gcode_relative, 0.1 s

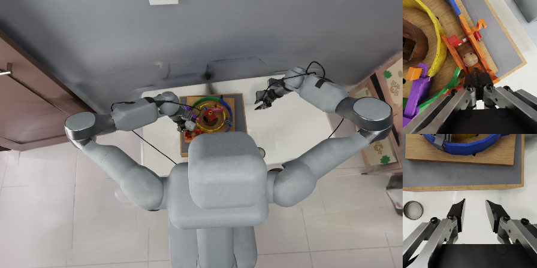R 460 -274 202, 3 34 -94, 100 -3 2, 35. L 345 101 153, -13 -23 -97, -87 50 0, 0. Camera -43 50 1316, 31 -1 -95, -5 -100 0

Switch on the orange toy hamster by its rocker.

T1 G91 G1 X0.5 Y-2.1 Z-1.5 A0.1 B0.2 C-0.6 S35.1
T2 G91 G1 X-0.1 Y0.1 Z-0.5
